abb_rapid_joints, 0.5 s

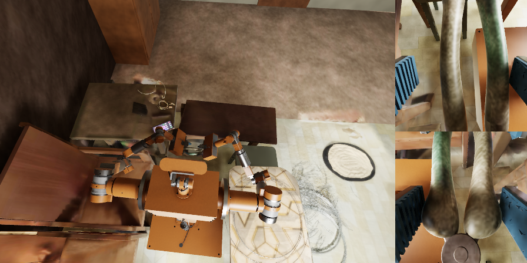R joints 131 -80 -121 -94 60 98 -42, 362 -39 105, -1 59 -81, 100 2 0, 57. L joints -113 -82 145 -116 -42 88 22, 371 42 101, -2 -59 -81, -100 3 0, 74. Camera -146 -50 1362, 46 3 -89, 11 -99 2
T_ROB_R: MoveAbsJ [131.1,-80.1,-120.9,-94.4,60.2,98.2,-41.6], vmax, fine, tool0;
T_ROB_R: g_MoveTo 57.1;
T_ROB_L: MoveAbsJ [-112.9,-82.0,144.5,-116.1,-42.1,87.8,22.4], vmax, fine, tool0;
T_ROB_L: g_MoveTo 73.8;

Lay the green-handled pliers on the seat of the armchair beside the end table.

T_ROB_R: MoveAbsJ [130.4,-79.9,-120.9,-94.8,60.3,97.7,-42.0], vmax, fine, tool0;
T_ROB_R: g_MoveTo 16.1;
T_ROB_L: MoveAbsJ [-108.8,-80.0,143.0,-118.4,-41.2,83.7,23.9], vmax, fine, tool0;
T_ROB_L: g_MoveTo 73.7;
